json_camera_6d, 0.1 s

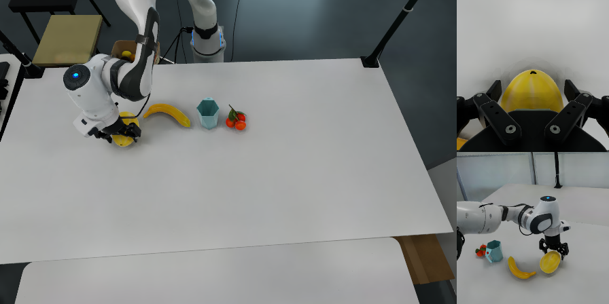R -389 -42 929, -3 43 90, -100 3 -5, 89. Camera 856, 2 -43 -90
{"arm": {"position": [-0.389, -0.042, 0.929], "rotation": [0.048, 0.904, -0.425, -0.998, 0.031, -0.048], "gripper": 0.089}}

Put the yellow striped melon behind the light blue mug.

{"arm": {"position": [-0.388, -0.041, 0.932], "rotation": [0.048, 0.901, -0.431, -0.999, 0.034, -0.040], "gripper": 0.049}}
